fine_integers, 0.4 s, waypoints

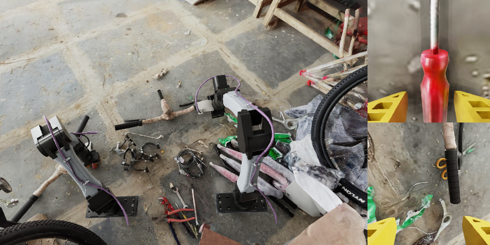R 443 -187 238, 36 14 -92, 90 20 38, 58. L 253 462 15, -2 0 -100, 33 -94 0, 40. Camera -130 -30 1123, 49 -1 -87, -3 -100 -1
44347,-18746,23797,18051,22730,4951,5773,25338,46167,1462,30952,5263,-299,3998

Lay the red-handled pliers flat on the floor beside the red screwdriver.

44364,-18747,23800,18052,22725,4953,5836,25425,45775,4762,30980,5119,-346,4094
